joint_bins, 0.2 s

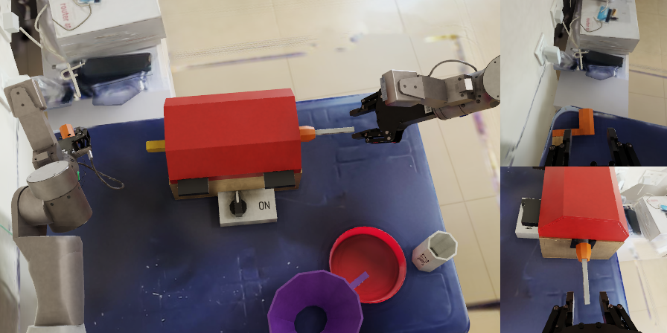R joints 70 47 -87 -52 39 -15 63, 541 -227 112, 16 71 -69, 98 -7 16, 33. L joints -22 7 6 -80 -32 53 31, 609 281 55, 70 13 -71, 23 -97 5, 45. Camera 153 12 988, 36 -5 -93, -14 -99 0

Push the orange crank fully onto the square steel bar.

128 128 128 128 128 128 128 122 122 129 130 140 129 124 127 161
